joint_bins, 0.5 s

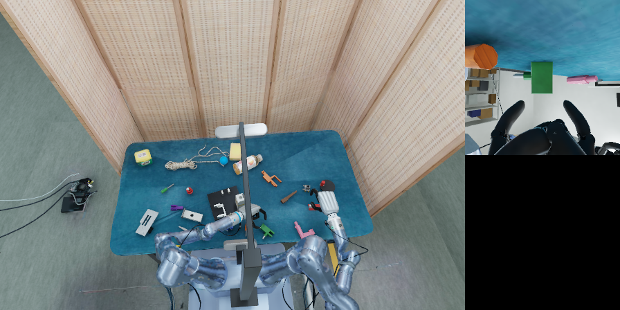R joints -37 -114 91 -92 -27 -42 -106, 319 -365 193, 36 71 -60, 85 0 52, 30, tips -31 98 112, -51 121 134, -52 87 95, -55 85 65, -70 83 53. L joints -36 -120 -36 -82 53 12 47, 259 -124 59, -61 -67 -42, 74 -67 0, 49, tips 24 95 123, 45 131 140, 38 76 82, 48 74 63, 62 70 51. Camera -181 36 1406, 54 -2 -84, -6 -100 -1

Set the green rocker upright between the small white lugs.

128 128 128 128 128 128 128 92 128 128 128 128 128 128 128 128 128 128 128 128 128 128 128 142 112 116 143 150 109 128 123 128 128 128 128 128 128 128 128 128 128 128 128 128 128 128
